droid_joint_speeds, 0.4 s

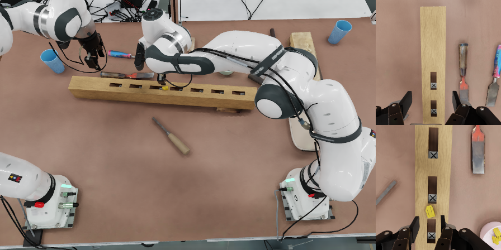R joints 49 45 3 -69 -2 113 -34, 463 61 160, -1 -1 -100, 100 -6 0, 38. L joints -20 2 -3 -124 -1 126 -105, 501 325 241, 0 -1 -100, 99 -11 0, 70. Camera -200 -24 1073, 43 -2 -90, -3 -100 1

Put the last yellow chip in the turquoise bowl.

[-0.02, 0.03, 0.03, -0.09, -0.03, 0.12, -0.33, 0.57, 0.00, 0.00, 0.00, 0.00, 0.00, 0.00, 0.00, 0.22]
